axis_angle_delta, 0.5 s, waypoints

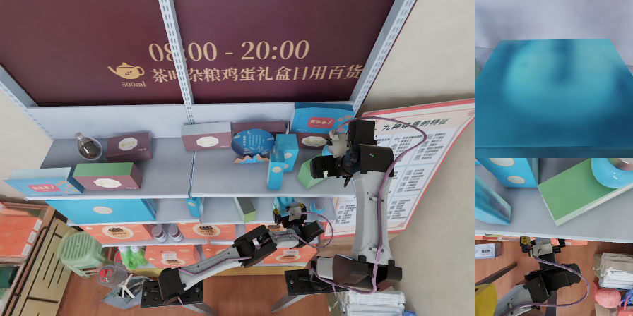R 273 -295 565, 45 0 -89, 1 -100 0, 94. L 339 -227 122, 96 18 -24, 19 -98 2, 94. Camera -124 15 1244, 56 -2 -83, -7 -100 -2

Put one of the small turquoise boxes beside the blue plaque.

left position: 0.5 0.1 -0.4; rotation: 0.46 0.75 -0.48 1.2
